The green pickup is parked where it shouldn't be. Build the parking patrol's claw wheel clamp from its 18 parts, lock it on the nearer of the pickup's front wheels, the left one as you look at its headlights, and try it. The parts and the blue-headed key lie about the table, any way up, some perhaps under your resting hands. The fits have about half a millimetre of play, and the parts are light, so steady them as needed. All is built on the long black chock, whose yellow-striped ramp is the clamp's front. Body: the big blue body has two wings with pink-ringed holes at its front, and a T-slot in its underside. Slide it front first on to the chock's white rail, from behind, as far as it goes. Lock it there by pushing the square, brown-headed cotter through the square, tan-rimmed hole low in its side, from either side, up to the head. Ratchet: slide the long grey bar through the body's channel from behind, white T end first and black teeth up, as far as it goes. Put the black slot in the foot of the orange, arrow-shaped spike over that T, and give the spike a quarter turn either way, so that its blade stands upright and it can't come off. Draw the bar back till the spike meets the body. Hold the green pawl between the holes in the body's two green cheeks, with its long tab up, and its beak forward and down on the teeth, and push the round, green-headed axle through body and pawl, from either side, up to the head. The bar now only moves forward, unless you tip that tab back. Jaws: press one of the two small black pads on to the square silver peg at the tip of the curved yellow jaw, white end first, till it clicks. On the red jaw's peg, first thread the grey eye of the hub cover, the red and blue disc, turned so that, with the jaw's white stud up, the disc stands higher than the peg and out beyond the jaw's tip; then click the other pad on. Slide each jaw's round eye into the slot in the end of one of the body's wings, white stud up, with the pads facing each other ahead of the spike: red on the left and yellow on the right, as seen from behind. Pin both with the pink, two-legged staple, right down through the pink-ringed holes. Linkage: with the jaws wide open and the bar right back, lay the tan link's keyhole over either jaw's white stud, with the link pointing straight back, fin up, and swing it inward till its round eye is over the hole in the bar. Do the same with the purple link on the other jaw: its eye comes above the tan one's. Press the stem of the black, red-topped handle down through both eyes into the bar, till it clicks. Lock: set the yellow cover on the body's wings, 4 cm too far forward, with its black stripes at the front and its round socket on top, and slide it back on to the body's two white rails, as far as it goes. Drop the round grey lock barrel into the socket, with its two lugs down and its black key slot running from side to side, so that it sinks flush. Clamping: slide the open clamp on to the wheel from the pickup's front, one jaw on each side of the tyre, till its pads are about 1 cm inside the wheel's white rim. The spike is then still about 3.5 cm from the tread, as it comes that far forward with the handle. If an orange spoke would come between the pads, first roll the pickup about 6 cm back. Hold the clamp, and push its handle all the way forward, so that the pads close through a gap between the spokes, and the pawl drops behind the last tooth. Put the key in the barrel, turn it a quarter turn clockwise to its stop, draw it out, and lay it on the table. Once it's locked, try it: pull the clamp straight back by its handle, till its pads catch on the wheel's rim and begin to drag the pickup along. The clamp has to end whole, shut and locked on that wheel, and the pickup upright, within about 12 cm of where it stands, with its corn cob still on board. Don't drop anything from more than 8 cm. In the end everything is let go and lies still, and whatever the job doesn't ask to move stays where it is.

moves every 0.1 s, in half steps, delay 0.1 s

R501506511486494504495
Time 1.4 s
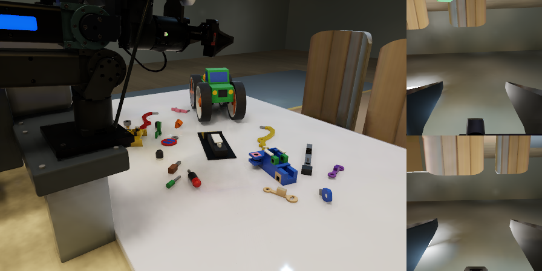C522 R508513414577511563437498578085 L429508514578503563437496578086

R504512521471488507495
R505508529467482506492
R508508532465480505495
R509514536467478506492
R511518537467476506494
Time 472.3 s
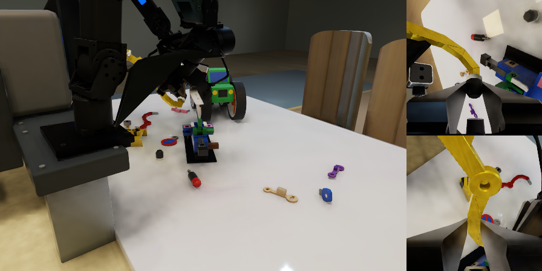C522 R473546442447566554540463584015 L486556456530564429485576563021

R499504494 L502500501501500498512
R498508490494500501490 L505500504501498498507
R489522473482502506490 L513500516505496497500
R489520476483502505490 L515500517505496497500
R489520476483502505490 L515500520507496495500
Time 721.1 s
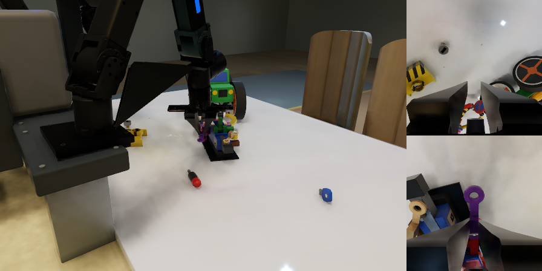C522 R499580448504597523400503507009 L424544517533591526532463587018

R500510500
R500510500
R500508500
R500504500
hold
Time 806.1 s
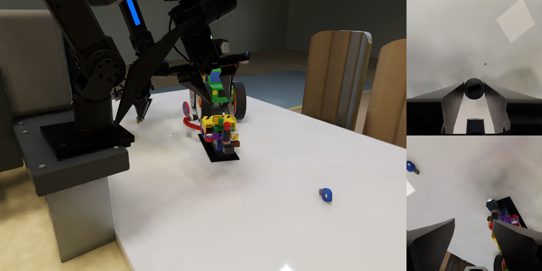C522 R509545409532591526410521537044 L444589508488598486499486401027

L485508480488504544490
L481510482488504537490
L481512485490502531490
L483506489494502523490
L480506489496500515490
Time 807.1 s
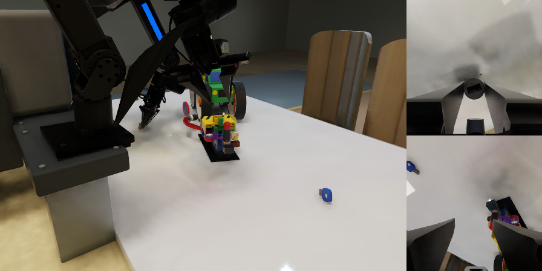C522 R509545409532591526410521537044 L445595505462591480499479402027

L485498496498498506490
L485498496497498507490
L487498494497500507490
L485498493497500507490
L483498492497500507490
L482498491497500507490
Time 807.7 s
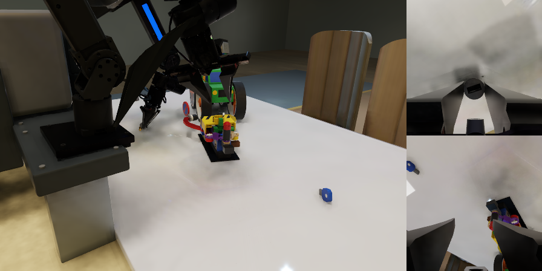C522 R509545409532591526410521537044 L446596506463591481499479402027

L483498492497500507490
L485498493497500507490
L485498493497500507490
L485498493497498507490
L483498492497498507490
L483498492497500507490
L483498492497500507517
L483498492497500507517
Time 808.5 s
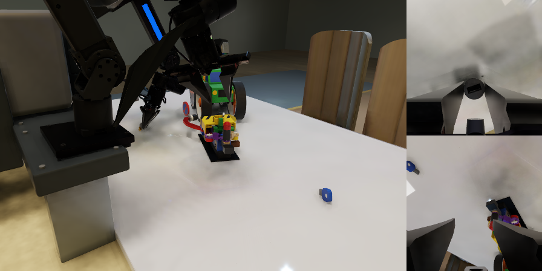C522 R509545409532591526410521537044 L446596506463591481500479402029

L483498492497500507512
L485498493497500507500
L483498492497498507500
L483498492497498507500
L483498492497500507500
L483498492497500507500
L485498493497500507500
L483498492497500507500
L483498492497500507500
L483498492497498507500
L485498493498498506500
L485498493497500507500
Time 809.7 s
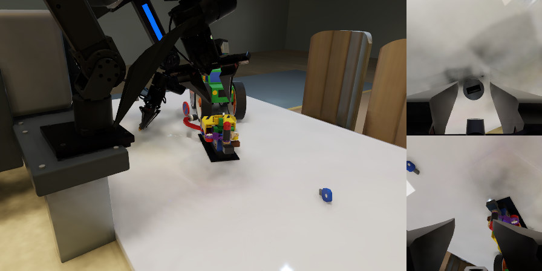C522 R509545409532591526410521537044 L446596506463591480500479402043

L487498494498500506500
L485496493498500506500
L485498493498500506500
L488498493498500506500
L489498494498500506500
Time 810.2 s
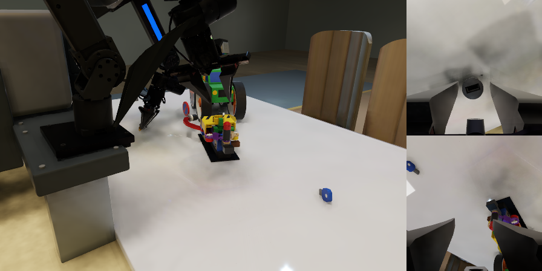C522 R509545409532591526410521537044 L445596505462590480500479402043

L489496494498500506500
L488498496498500506500
L487498494498500506500
L487498494498498506500
L487498494498498506500
L488498496498500506500
L488498496498500506500
L488498496498500506500
L487498494498500506500
L487498494498500506500
L499478502499500504500
L511458506500500500500
L508458506504496485500
L500470503506492474500
L497488500508490468500
L502494501509490464500
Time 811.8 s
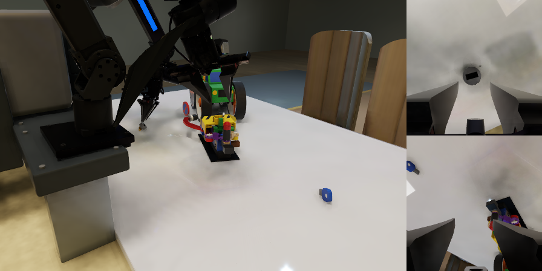C522 R509545409532591526410521537044 L446589506473595483500482402043

L503496500510490462500
L504498501509490461500
L504500501509490461500
L503500503509490461500
L503498503510490462500
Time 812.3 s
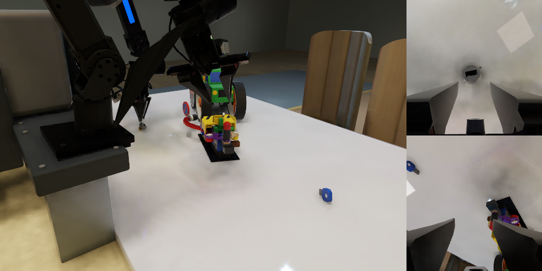C522 R509545409532591526410521537044 L444588506503599489503489401043

L504496501511490460500
L506496502510490459500
L507494503510490459500
L509492505510490459500
L507492503511490458500
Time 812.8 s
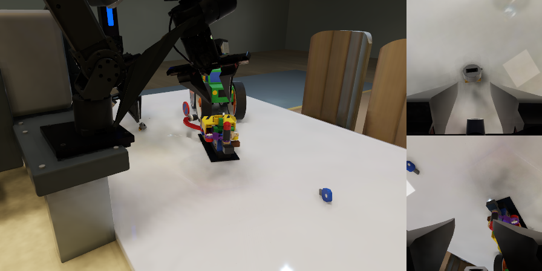C522 R509545409532591526410521537044 L442588505532595499509496401043

L506492505511490458500
L506490505511492458500
L512488507508496471500
L513486506505498484500
L510490503502500494500
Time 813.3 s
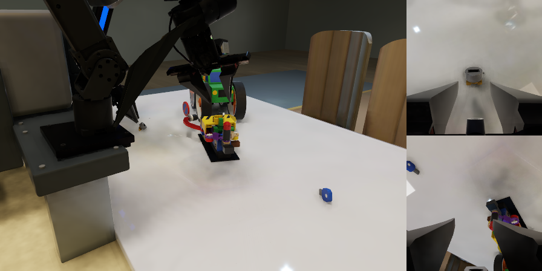C522 R509545409532591526410521537044 L442588506554584508515500401043

L503498497
L501500496
L498500496
L498500496
L498500496
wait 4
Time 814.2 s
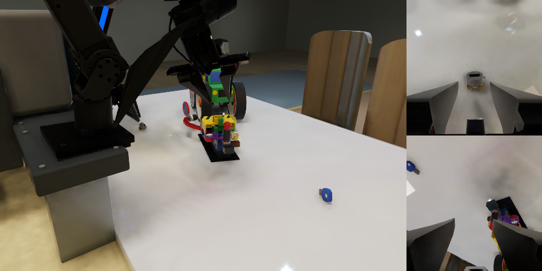C522 R509545409532591526410521537044 L443587506555583508515500401043

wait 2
L504510501500496497500
L509520502500492497500
L510520503501492498500
L509514505501492498500
L506512505501494498500
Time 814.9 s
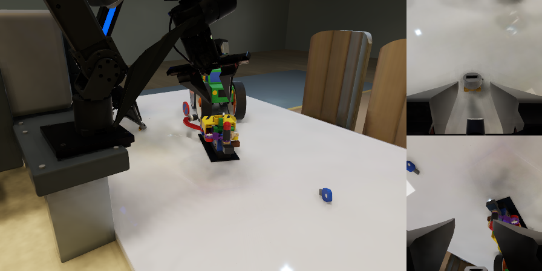C522 R509545409532591526410521537044 L444591505556582509518499402043

L506512505
L508512506
L509512505
L505510504
L500504503
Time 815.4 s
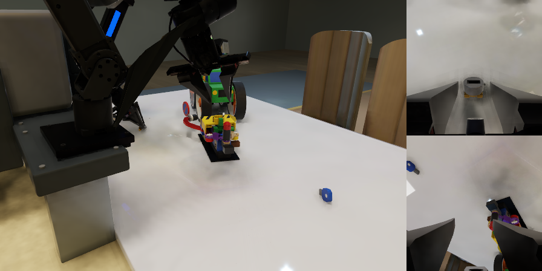C522 R509545409532591526410521537044 L446594506557582510520499402043

hold
L499500502502498501473
L499500502502498501473
L499500502502498501484
L499500502500500500489
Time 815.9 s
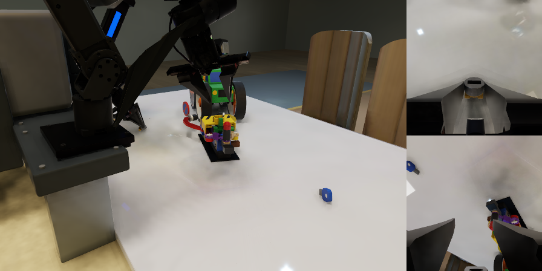C522 R509545409532591526410521537044 L446594506556582511520499402027

L499500502500500500490
L499500502500500500490
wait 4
R500494526503500513500 L501476498
R501488550505502525500 L504454495498502499490
R496488569508504535500 L526462480491516498490
R489494574507504542500 L542486464484528497490
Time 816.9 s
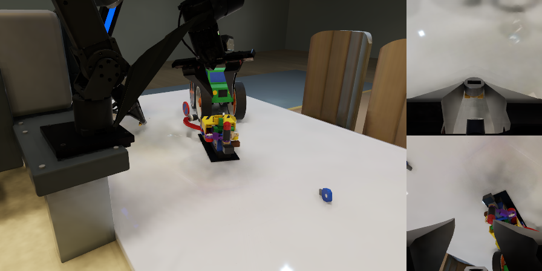C522 R511543415525593528408513538044 L447589506557581510519499402027

R488500544505504529500 L526500467487522500490
R485502544502504530500 L525500463486522499490
R483500559500506536500 L538498459483528496490
R486500546501504527500 L532496470488522496490
R482506542497506529500 L529494464485522496490
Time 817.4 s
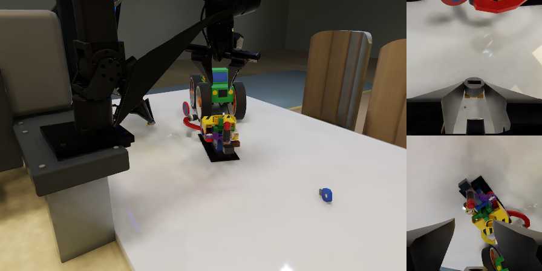C522 R510541429502595530409489541044 L456587499560580490500488401027

R480508556494506536500 L534492458483526496490
R482508545497504526500 L528490466487522494490
R474510541495506529500 L525488463485522496490
R474512554492508535500 L531484458483526496490
R477512541494506526500 L526486467487522494490
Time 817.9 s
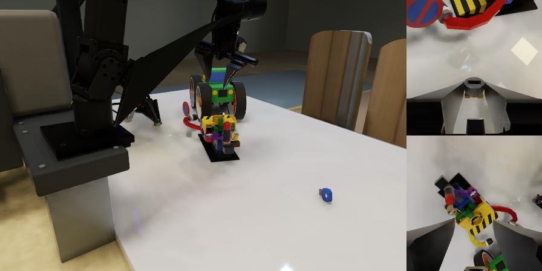C522 R508543441484595528415472545044 L463585492559576472483478404027

R473514537490508528495 L523482462484522495490
R470518550487508536495 L530476457481526492490
R473516537491506527500 L523480465485520493490
R466516532487508528500 L519478461484520495490
R464522545484508533500 L525470456479524494490
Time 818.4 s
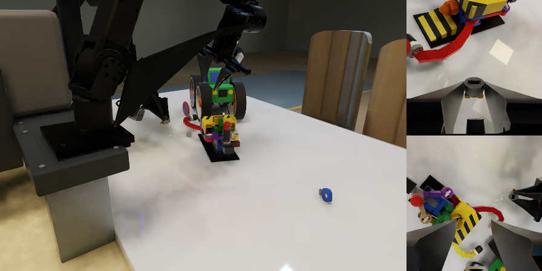C522 R503546452466591524425458552040 L470581484557568454465469412027

R468522533489506527500 L522474464482520493490
R460522527485506529500 L517470463482520493490
R461524538480510531500 L521462458478524492490
R463524527483506525500 L518468465482518493490
R456524523481506526500 L512470469484516495490
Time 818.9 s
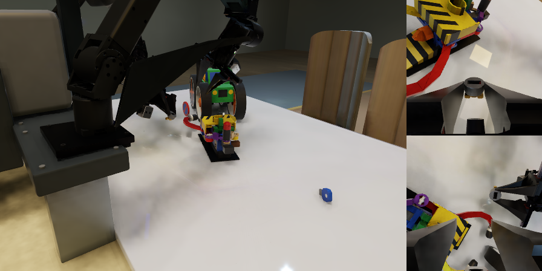C522 R497551463450585518437450560040 L476573477552557437449461423027

R456526532480508528500 L511470470483514496490
R462526521481508523500 L512472476487512494490
R460524509484506520500 L503486484491506498490
R465524508487504516500 L498496493
R465530505487504513500 L501496496
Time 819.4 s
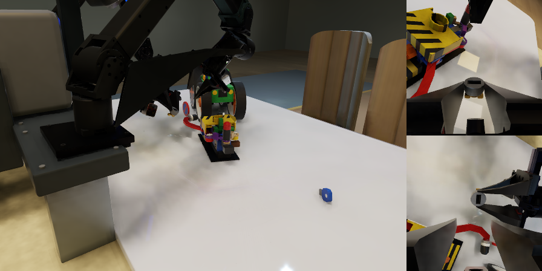C522 R490556470439578512448448568040 L478569472549551429442457430027

R465526505488502511500 L501496496
R479516504492502509500 L501496496
R484516497495502506500 L500496497
R484516495 L501496496
R481518495 L500496497
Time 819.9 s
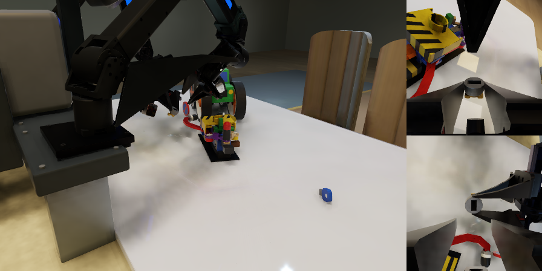C522 R486560471435576510452449571040 L478569472548550428442457431027

R483516496
R483516496
R484516495
R485514496
R489508494
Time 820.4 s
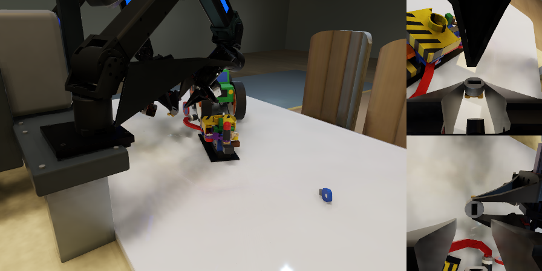C522 R483563472435576510452449571040 L478569472548550428442456431027

R492506494
R492506491
R492506491
R492506491
R492504494
R492504494
